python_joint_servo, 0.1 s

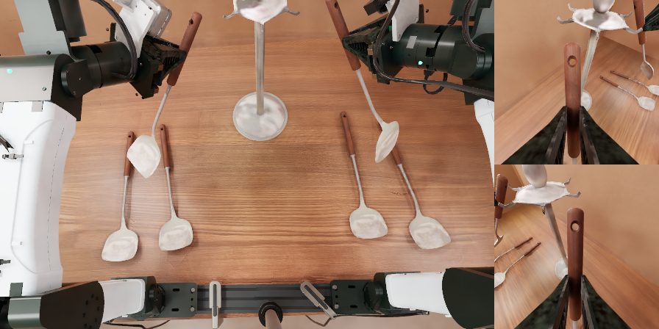R joints 1 92 102 -54 -36 -28, 404 -149 363, 58 61 -53, 71 -70 -3, 16. L joints 1 90 95 -50 43 30, 395 136 358, 54 -65 -53, -75 -66 3, 16. Camera 50 10 786, 33 3 -94, -2 -100 -4
right.servo_j([0.024, 1.600, 1.782, -0.946, -0.637, -0.486])
right.gripper.move(0.016)
left.servo_j([0.016, 1.566, 1.656, -0.877, 0.742, 0.525])
left.gripper.move(0.016)

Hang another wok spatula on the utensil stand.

right.servo_j([0.036, 1.641, 1.849, -0.979, -0.706, -0.551])
right.gripper.move(0.000)
left.servo_j([0.002, 1.567, 1.702, -0.875, 0.746, 0.508])
left.gripper.move(0.000)
